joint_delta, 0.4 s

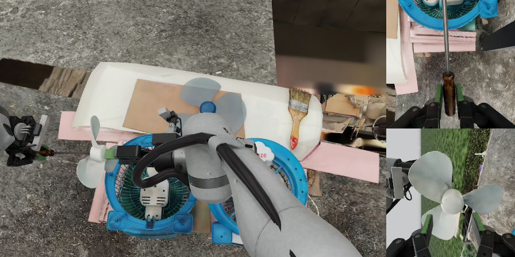R joints 20 0 20 -136 107 130 -52, 373 219 346, -1 95 -31, 16 -30 -94, 59. L joints 17 -15 12 -140 -14 117 128, 383 431 284, 0 -30 -95, -100 0 0, 19. Camera 78 -7 1261, 39 5 -92, 12 -99 0

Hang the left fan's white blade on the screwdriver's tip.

R499496502497498499506499 L500500500500500500500481
